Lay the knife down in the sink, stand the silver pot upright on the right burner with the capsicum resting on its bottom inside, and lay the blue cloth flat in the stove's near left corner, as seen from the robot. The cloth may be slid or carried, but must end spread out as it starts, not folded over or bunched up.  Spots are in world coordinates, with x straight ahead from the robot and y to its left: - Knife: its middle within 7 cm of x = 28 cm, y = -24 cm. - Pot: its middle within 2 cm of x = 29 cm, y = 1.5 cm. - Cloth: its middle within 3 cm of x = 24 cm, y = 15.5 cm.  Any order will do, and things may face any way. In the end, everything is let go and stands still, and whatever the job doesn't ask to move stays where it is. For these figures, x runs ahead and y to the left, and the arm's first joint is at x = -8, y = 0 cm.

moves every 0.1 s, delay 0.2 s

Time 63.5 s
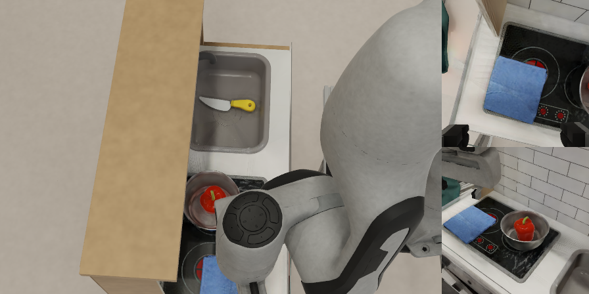C565 R511728299500600500480500598077e563581320

R500498501
hold
hold
hold
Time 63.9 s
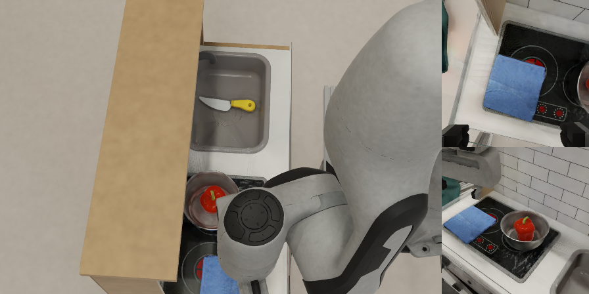C565 R511727299500600500481500598077e564581321

hold
hold
hold
hold
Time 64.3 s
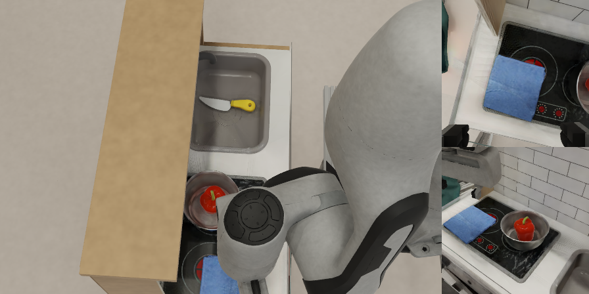C565 R511727299500600500481500598077e565581321

hold
hold
hold
hold
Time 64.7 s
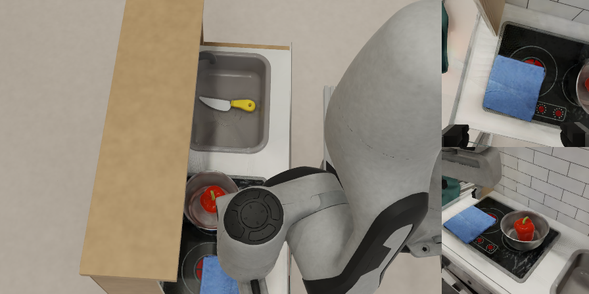C565 R511727299500600500481500598077e565581321

hold
hold
hold
hold
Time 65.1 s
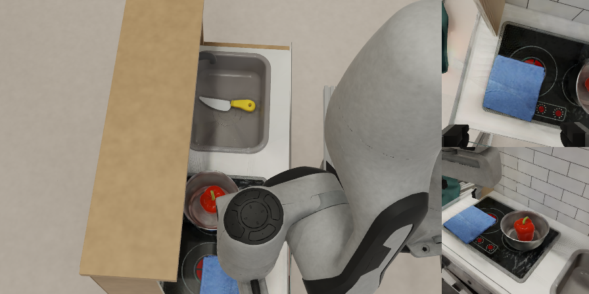C565 R511727299500600500481500598077e565581321

done
